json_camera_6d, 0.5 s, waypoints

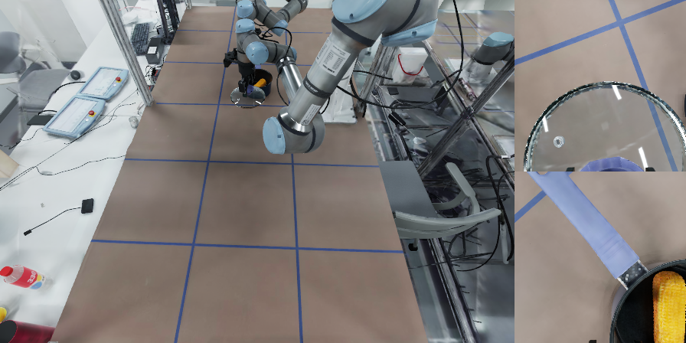R -58 -591 1488, 0 57 82, 73 55 -39, 36. L -47 -389 1286, 1 57 82, 38 -76 53, 63. Camera 1000, 0 -57 -82
{"right": {"position": [-0.058, -0.591, 1.488], "rotation": [0.678, -0.603, 0.420, 0.735, 0.555, -0.390], "gripper": 0.036}, "left": {"position": [-0.047, -0.389, 1.286], "rotation": [-0.926, -0.307, 0.221, 0.379, -0.759, 0.529], "gripper": 0.063}}

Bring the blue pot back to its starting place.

{"right": {"position": [-0.073, -0.708, 1.541], "rotation": [0.678, -0.602, 0.423, 0.735, 0.554, -0.391], "gripper": 0.035}, "left": {"position": [-0.047, -0.389, 1.286], "rotation": [-0.926, -0.307, 0.222, 0.379, -0.759, 0.530], "gripper": 0.022}}
